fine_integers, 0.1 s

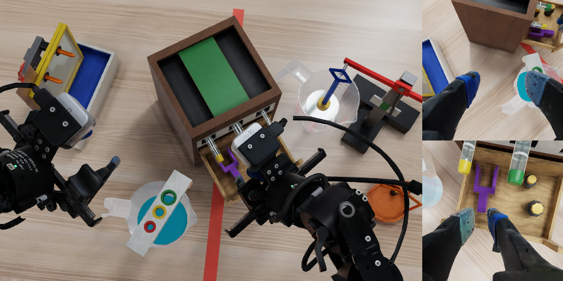R 297 -38 105, 34 48 -81, 75 -66 -8, 12. L 285 144 215, 54 -45 -71, -64 -77 0, 46. Camera 132 -12 818, 28 4 -96, 13 -99 0
29722,-3828,10491,-24832,-10907,-7598,1236,28517,14392,21544,25242,-9152,10370,4587

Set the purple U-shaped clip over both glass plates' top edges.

29795,-3693,10496,-24777,-10954,-7670,1220,28510,14397,21526,25252,-9157,10377,4618
